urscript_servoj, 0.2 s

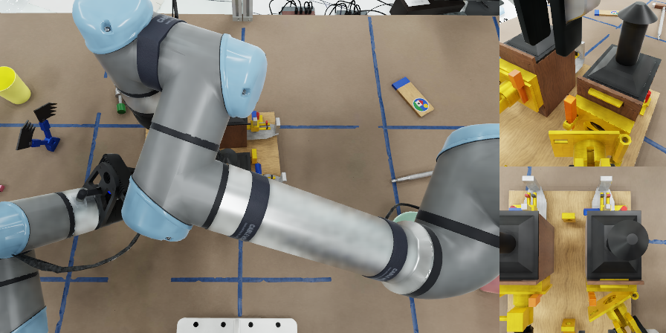R joints 31 -19 81 -113 111 154, 440 115 244, 0 0 -100, -100 -6 0, 24. L joints -21 -100 -107 -150 -86 -24, 381 148 137, 41 -59 -70, -82 -58 1, 32. Camera 187 -18 796, 35 -1 -94, 0 -100 1
servoj([0.5352, -0.3285, 1.4093, -1.9700, 1.9361, 2.6883]) # right
rq_move(186) # right
servoj([-0.3737, -1.7434, -1.8649, -2.6207, -1.4992, -0.4261]) # left
rq_move(161) # left

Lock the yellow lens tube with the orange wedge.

rq_move(184) # right
servoj([-0.3718, -1.7453, -1.8549, -2.6298, -1.4973, -0.4264]) # left
rq_move(255) # left
